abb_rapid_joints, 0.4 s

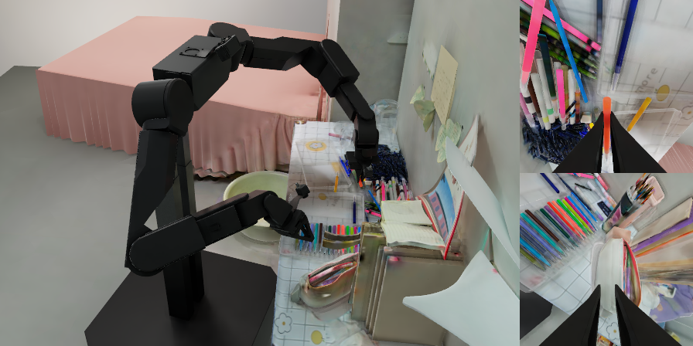R joints -13 43 38 -118 -15 9 58, 495 -173 145, 66 24 -72, 71 -53 47, 19. L joints 70 -41 -102 76 65 -27 -59, 566 246 73, 0 0 -100, -94 -34 0, 8. Torso joints 60. Base. Camera 719 -1201 1067, -27 78 -56, 94 33 0
T_ROB_R: MoveAbsJ [-13.5,43.3,38.4,-118.4,-15.1,9.0,57.9], vmax, fine, tool0;
T_ROB_R: g_MoveTo 19.2;
T_ROB_L: MoveAbsJ [70.5,-40.7,-102.4,76.0,65.3,-27.0,-58.9], vmax, fine, tool0;
T_ROB_L: g_MoveTo 7.7;
Set_torso [60.0];
Set_base [0.0,0.0,0.0];

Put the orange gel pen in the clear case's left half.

T_ROB_R: MoveAbsJ [-13.5,40.6,37.3,-118.7,-20.5,6.8,58.7], vmax, fine, tool0;
T_ROB_R: g_MoveTo 19.0;
T_ROB_L: MoveAbsJ [70.4,-36.6,-102.3,78.9,65.3,-23.9,-61.0], vmax, fine, tool0;
T_ROB_L: g_MoveTo 0.0;
